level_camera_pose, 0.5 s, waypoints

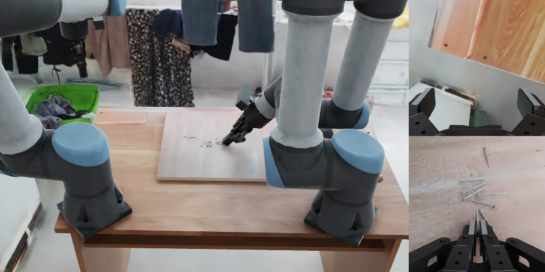R 72 802 1061, -60 79 13, 20 -1 98, 4. L -358 626 1174, 1 100 0, 29 0 -96, 85. Camera 837, 0 60 80, 100 0 0
R518701515440579513520499598004 L411656543501600500529500404085

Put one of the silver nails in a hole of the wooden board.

R513692522444583493541534585000
